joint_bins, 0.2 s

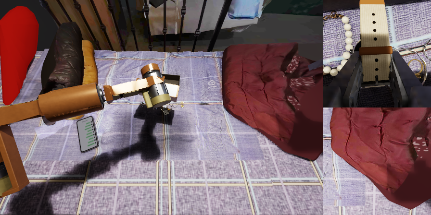R joints 158 -68 -64 -115 15 127 -4, 428 -460 327, 28 0 -96, 2 -100 1, 84. L joints 5 97 -30 -53 -13 71 -59, 479 8 76, 31 -7 -95, -22 -98 0, 15. Camera 170 2 586, 45 0 -89, 0 -100 0

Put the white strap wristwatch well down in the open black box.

128 128 128 128 128 128 128 254 127 119 129 103 120 136 153 32
